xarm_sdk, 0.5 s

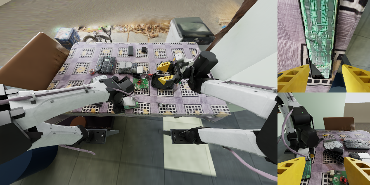R 298 -111 237, -1 100 0, 100 1 -1, 61. L 177 120 38, -5 6 -100, -98 -18 4, 52. Camera 47 -4 555, 42 1 -91, 0 -100 -1
right.set_servo_cartesian([298.5, -110.6, 237.5, -118.2, -89.5, 28.6])
right.set_gripper_position(556)
left.set_servo_cartesian([177.1, 120.0, 37.8, 177.5, 3.9, -79.5])
left.set_gripper_position(474)

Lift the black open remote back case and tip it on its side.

right.set_servo_cartesian([298.4, -110.6, 237.6, -123.8, -89.6, 34.3])
right.set_gripper_position(564)
left.set_servo_cartesian([249.0, 110.5, 80.2, 179.7, 0.4, -68.2])
left.set_gripper_position(631)
